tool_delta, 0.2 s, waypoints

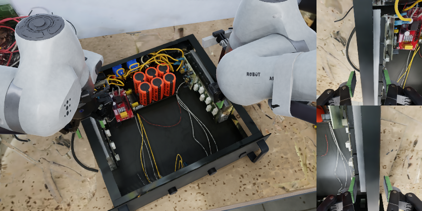R 186 666 394, 0 100 0, 90 0 43, 54. L -169 654 305, 0 100 0, 90 0 44, 53. Camera 771, 0 87 49, 100 0 0

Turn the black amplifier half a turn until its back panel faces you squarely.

R500500500500500500496 L501500502500500500496
